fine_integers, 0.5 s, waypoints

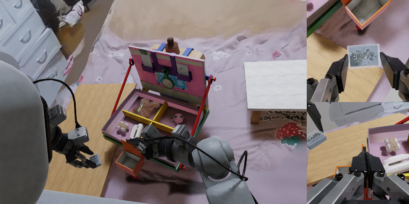R 367 104 215, 28 90 -32, 93 -33 -13, 5. L 290 215 218, 13 -20 -97, -84 -55 0, 44. Camera 1 -193 860, 61 29 -74, 19 -96 -22
36709,10418,21512,-17526,-11180,-11353,470,29006,21541,21790,26456,-14310,3261,4425

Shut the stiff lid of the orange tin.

36701,10425,21513,-17511,-11184,-11332,0,31812,14902,22668,29532,-8256,3598,0
